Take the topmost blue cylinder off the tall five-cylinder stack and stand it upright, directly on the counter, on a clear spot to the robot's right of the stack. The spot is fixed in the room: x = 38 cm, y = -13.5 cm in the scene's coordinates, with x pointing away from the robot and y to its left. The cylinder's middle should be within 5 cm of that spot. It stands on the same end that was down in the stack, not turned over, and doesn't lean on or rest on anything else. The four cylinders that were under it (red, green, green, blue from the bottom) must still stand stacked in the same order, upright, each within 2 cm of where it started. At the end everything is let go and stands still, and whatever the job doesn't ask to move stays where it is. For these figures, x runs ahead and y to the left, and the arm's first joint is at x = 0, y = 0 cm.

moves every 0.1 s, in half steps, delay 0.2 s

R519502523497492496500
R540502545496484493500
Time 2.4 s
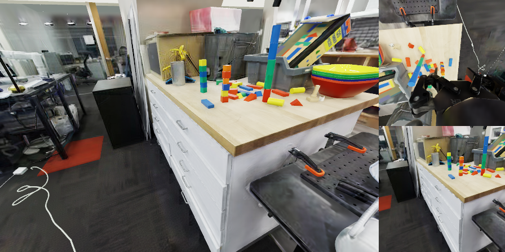C528 R554480386483598514406489467088e635417280

R573504583493472485500
R597504612488462480500
R610504634484456475500
R614504644484454473500
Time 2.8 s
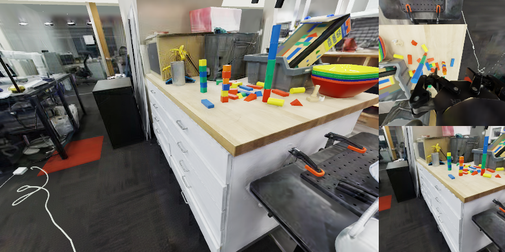C528 R562480394486598512410492457088e634415285

R599504632484458475500
R584502617487462476500
R562498589490474484500
R545494566494484489500
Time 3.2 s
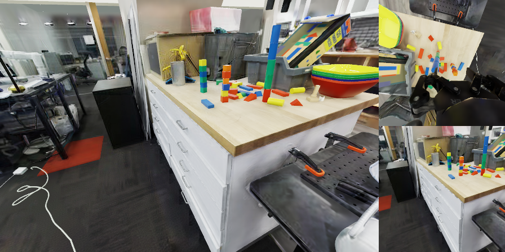C528 R578482412495600504420499440088e629411298

R529492539494490493500
R519490521497494495500
R512490510
R511492504
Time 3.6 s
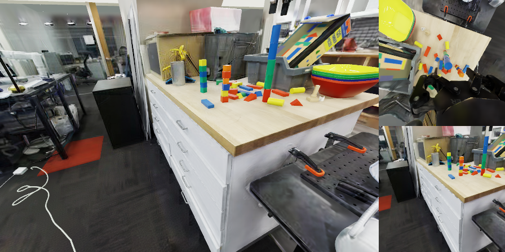C528 R582482420498600501424500435088e625410307

R511494502
R511494502
R509496504
R507498505
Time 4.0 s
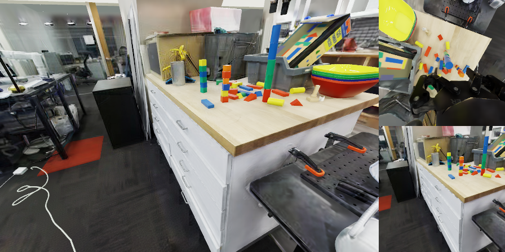C528 R583481420499600501425500434088e625410307

R505500503
hold
hold
hold
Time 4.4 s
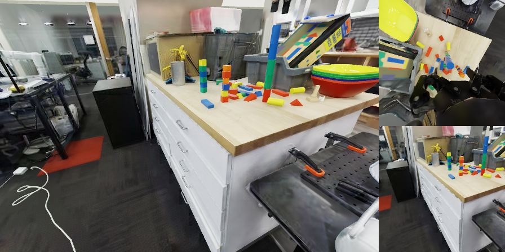C528 R584481421500600501425501434088e625410308

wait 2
R500532498
R500566498
R500586500
R498596502
R498570502
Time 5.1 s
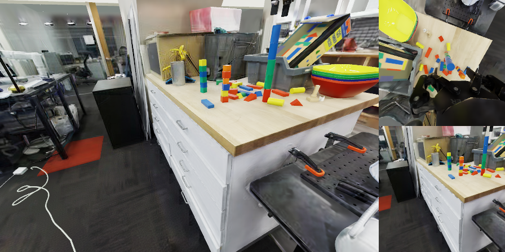C528 R584486421501600499425500434088e624410309

R500540500
R500516500505500503500
R498506500507500503500
R498504500507500503500
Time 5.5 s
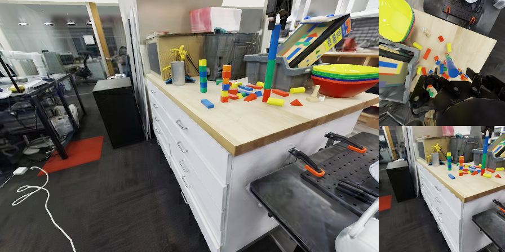C528 R584495421502600498425500434088e623410310

R498504500507500503500
R500504498
R501502496
R501500494
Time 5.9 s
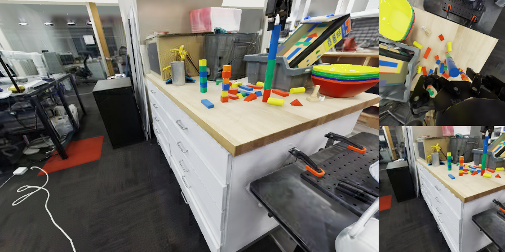C528 R583495421501600500425500434088e624410310

R501500496
hold
hold
hold
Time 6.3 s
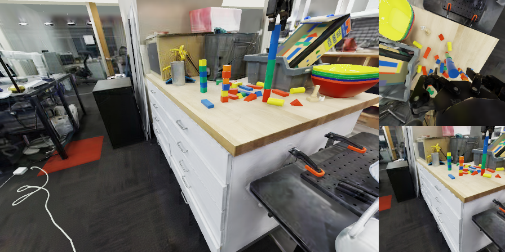C528 R584495420500600501425501434088e624410308

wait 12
R498498502
R498498502
R498498502500500500460
R498498502500500500460
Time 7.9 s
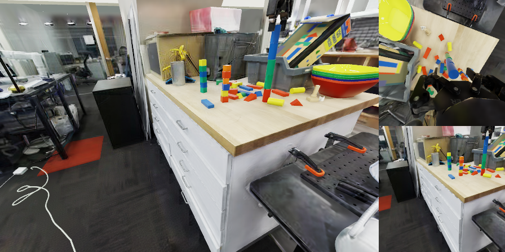C528 R584495420500600501425501434088e624410308

R500498502498502500460
R500500500498502500460
R500500500498500500460
R500500498498500500460
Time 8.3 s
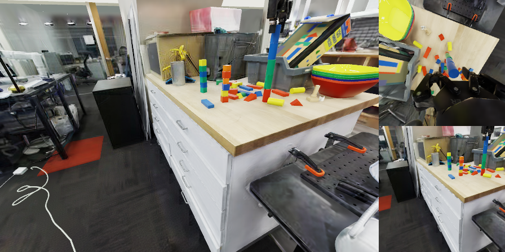C528 R584495421500600501425501434059e624410309

R499500496498500500460
R499498496498500500460
R499498496498500500469
R499498496498500500471
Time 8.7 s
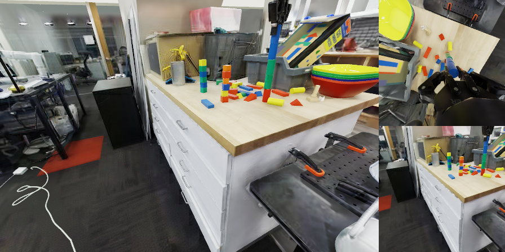C528 R584495421500600501425501434030e624410309

R499480494498500500471
R499464496500500500471
R516438488
R532422479
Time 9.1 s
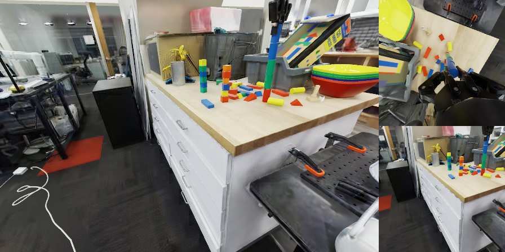C528 R584494421501600500425501434030e624410308

R573462460
R609510446
R621578446
R618628447
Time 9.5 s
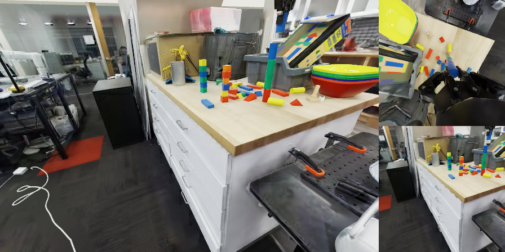C528 R590486419501600500424501435030e626410305

R594662462503496504490
R574678472505494503490
R554684486505494503490
R544684497504494501490
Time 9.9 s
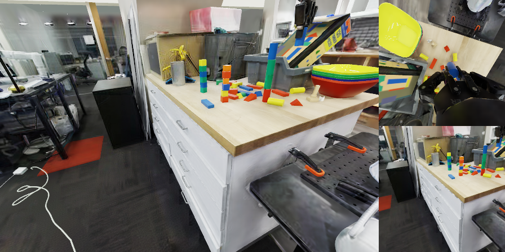C528 R608509413501600498423499436030e629411302

R532676508504494501490
R526666515504494499490
R518642519504494499490
R510620520504494501490
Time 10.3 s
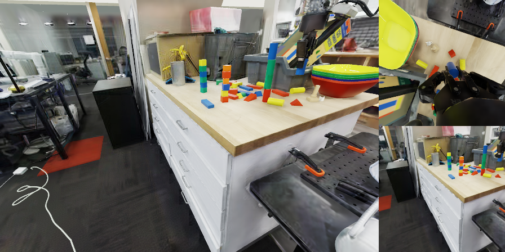C528 R613532413501600499423500436030e627411309

R504590518503496504490
R501566514503496504490
R500538510505496503490
R498518509505496503490
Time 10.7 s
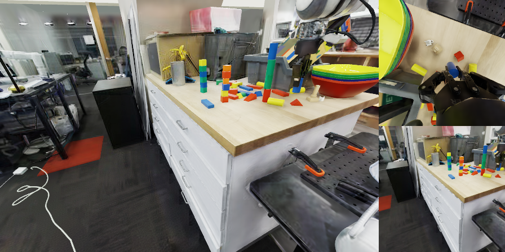C528 R614547415502600498424500435030e623411321

R495506507505496505490
R495500505505498505490
R495500505505498505490
R497500505505498503490
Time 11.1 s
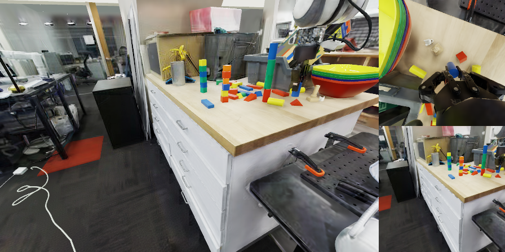C528 R615550416502600498424500435030e622412324

R496500501
R496502499
R495502495
R497502495
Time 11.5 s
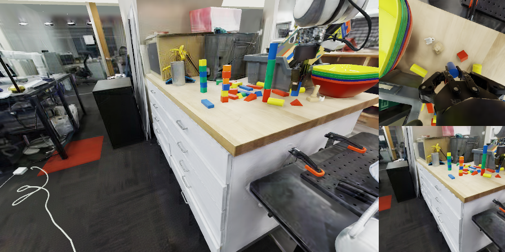C528 R614549417501600500424501435030e622412324

R499502494
hold
hold
hold
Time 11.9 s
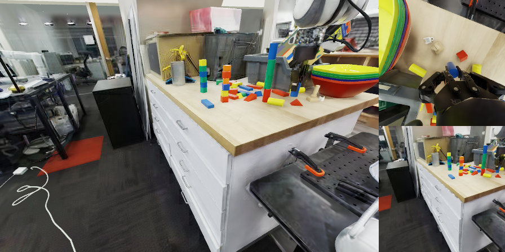C528 R614550416500600500425500434030e622412324

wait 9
R500506500
R500512500
R500518502
R501522504
R501526504
R501528506
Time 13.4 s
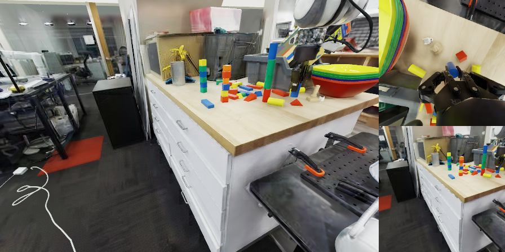C528 R614551416500600501424500435030e622412324

R501530506
R502530508
R502528508
R500528508
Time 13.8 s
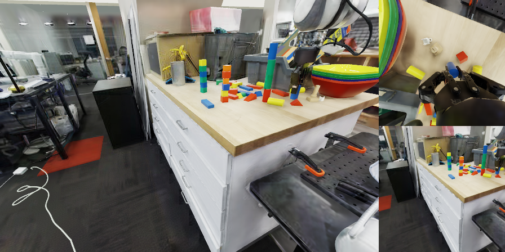C528 R614553415500600501424500435030e621412326

R500526508
R500526508
R499526506
R499532506
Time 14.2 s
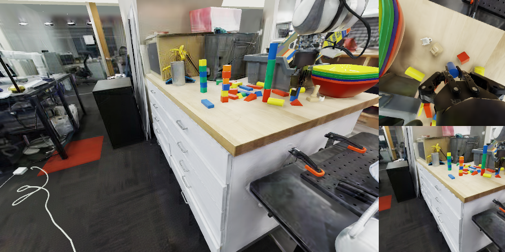C528 R614555416500600501424500435030e621412327

R499536504
R500500500500500500490
R500500500
hold
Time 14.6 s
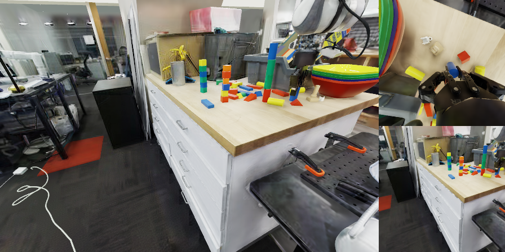C528 R614555416499600502424500435030e621412327

hold
R500500500500500500540
R500500500500500500540
R500500500500500500540
R500500500500500500540
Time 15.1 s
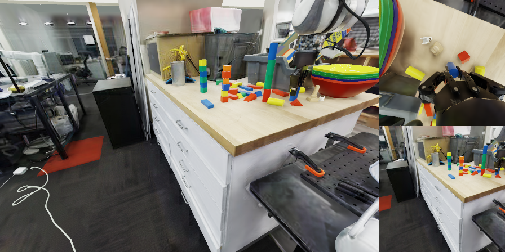C528 R614555416499600502424500435038e621412327

R500488500500500500540
R500476500500500500533
R500446500500500500525
R501422496498500498516
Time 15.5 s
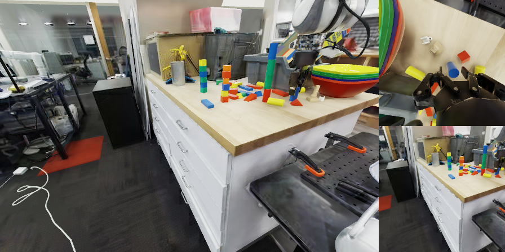C528 R614554417499600502424500435072e621412326

R504396497498500498508
R508378498
R510390498
R512406498
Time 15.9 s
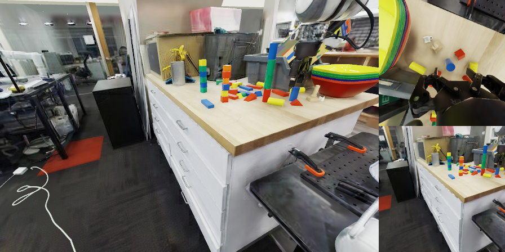C528 R612542416497600502425499434088e624411318

R514442497499504494500
R514472499497504495500
R514492499496504493500
R515500501496502493500
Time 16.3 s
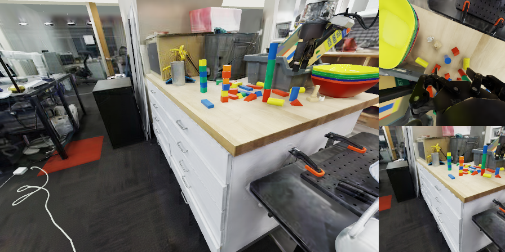C528 R612531416496600503425499434088e628410310

R513500501496502493500
R513500501496502493500
R511500502497502495500
R507500505
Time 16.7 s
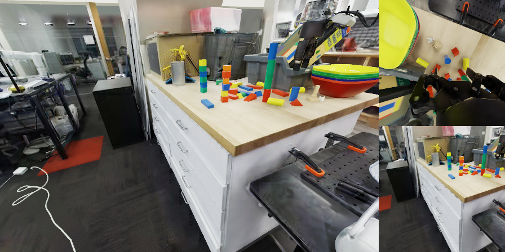C528 R613531416497600503425499434088e628410309

R503500505
R501502506
R501502504
hold
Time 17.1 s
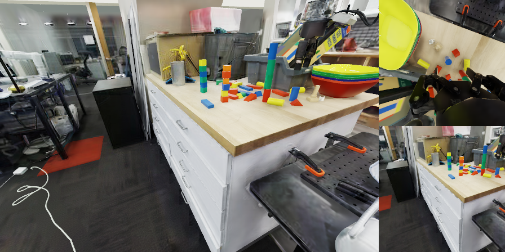C528 R614531416499600502424500435088e628410309

hold
hold
hold
hold
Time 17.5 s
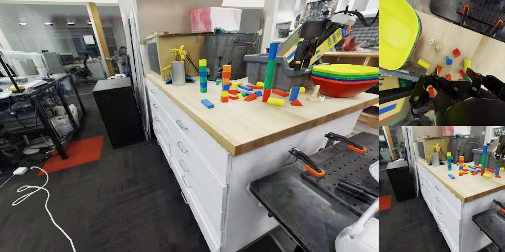C528 R614531416499600501424500435088e627410310

hold
hold
hold
hold
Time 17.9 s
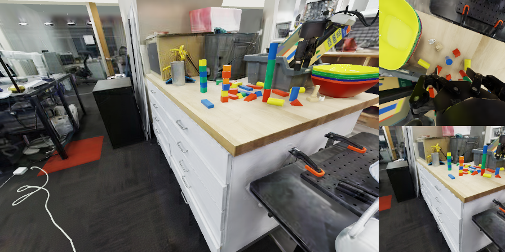C528 R614531416499600501424500435088e627410310

hold
hold
hold
hold
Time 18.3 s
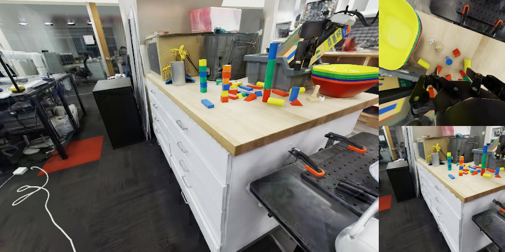C528 R614531416499600501424500435088e627410310

hold
hold
hold
hold
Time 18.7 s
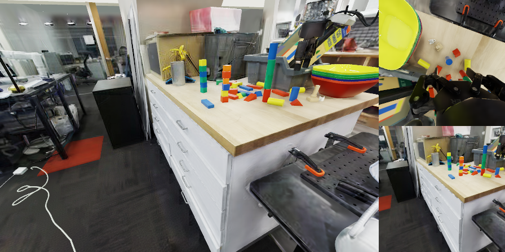C528 R614531416499600501424500435088e627410310

done
